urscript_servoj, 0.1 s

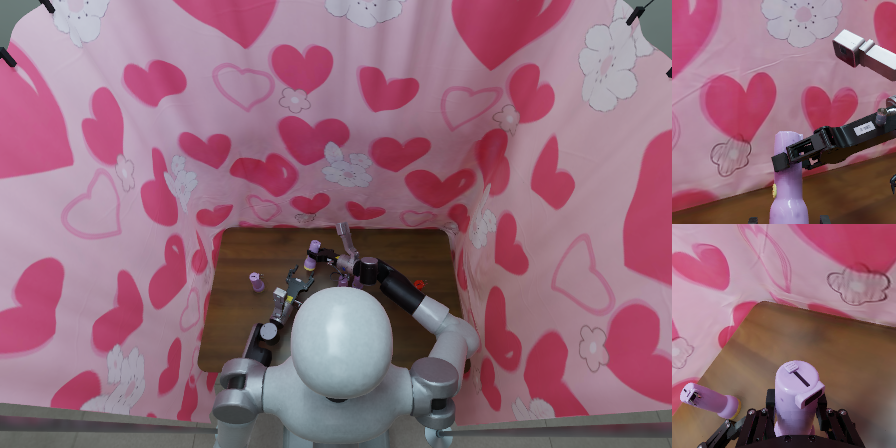R joints 45 28 -61 -90 87 24 -13, 510 90 147, 50 75 -43, 54 -66 -52, 37. L joints 20 14 10 -104 -9 -8 -12, 438 129 116, 92 -40 -2, -40 -92 0, 60. Camera -90 7 1364, 51 0 -86, 1 -100 0
servoj([0.7767, 0.4906, -1.0704, -1.5670, 1.5197, 0.4204, -0.2292]) # right
rq_move(120) # right
servoj([0.3493, 0.2390, 0.1704, -1.8096, -0.1570, -0.1435, -0.2091]) # left
rq_move(36) # left

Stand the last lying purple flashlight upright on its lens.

servoj([0.7653, 0.4713, -1.1433, -1.5934, 1.3527, 0.3255, -0.2529]) # right
rq_move(160) # right
servoj([0.4112, 0.2799, 0.1224, -1.9841, -0.1783, 0.0802, -0.1830]) # left
rq_move(90) # left
